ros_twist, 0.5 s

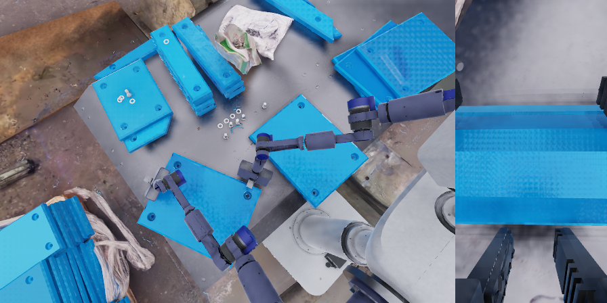R 346 123 64, -14 24 -96, 91 42 -3, 21. L 668 475 62, 38 18 -91, 41 -91 -1, 73. Camera 326 287 1196, 18 -16 -97, -67 -74 -1

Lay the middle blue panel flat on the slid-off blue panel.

right_twist: {linear: {x: -0.036, y: -0.005, z: 0.000}, angular: {x: -0.05, y: -0.02, z: -0.07}}
right_gripper: {position: 0.021}
left_twist: {linear: {x: -0.015, y: -0.022, z: 0.008}, angular: {x: -0.04, y: 0.11, z: -0.06}}
left_gripper: {position: 0.074}
